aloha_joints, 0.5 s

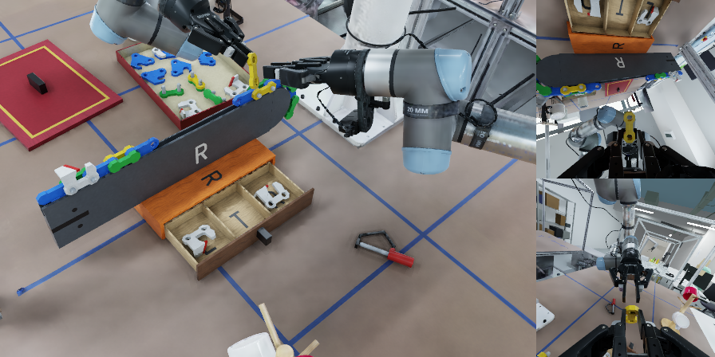R joints 43 -45 75 10 138 4, 429 32 351, -21 93 -31, 90 31 31, 23. L joints -31 -104 -112 -167 -93 179, 410 92 347, 40 -86 -32, 90 30 31, 27. Camera 936 621 904, -47 -46 -75, -75 66 7
[-0.537, -1.821, -1.957, -2.912, -1.630, 3.132, 0.31, 0.753, -0.777, 1.308, 0.182, 2.415, 0.067, 0.26]

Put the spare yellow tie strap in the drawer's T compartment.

[-0.537, -1.861, -1.922, -2.906, -1.631, 3.133, 0.32, 0.753, -0.778, 1.309, 0.182, 2.415, 0.066, 0.00]
